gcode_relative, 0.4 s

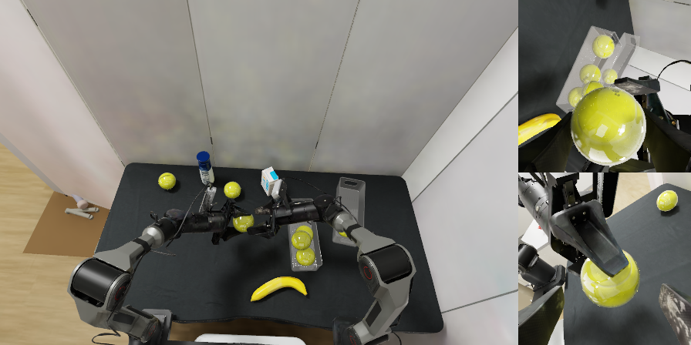R 297 10 206, -3 92 -40, 87 -17 -46, 91. L 296 46 195, 29 -82 -50, 50 -32 81, 64. Camera -91 0 1060, 55 0 -83, 4 -100 2

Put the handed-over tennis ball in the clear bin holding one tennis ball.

T1 G91 G1 X-0.9 Y15.9 Z-6.2 A0.0 B0.0 C0.0 S91.7
T2 G91 G1 X0.0 Y0.0 Z0.0 A0.0 B0.0 C0.0 S49.0
